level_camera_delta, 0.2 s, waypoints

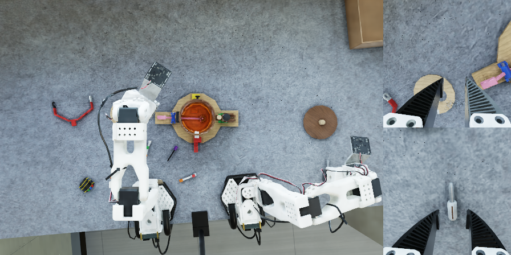R 337 669 -108, 0 100 0, 100 0 -7, 23. L -99 613 58, 2 97 24, 84 11 -54, 19. Camera 696, -1 100 1, 100 1 0

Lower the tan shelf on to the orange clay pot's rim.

R500500500500500500499 L446526490485496502501
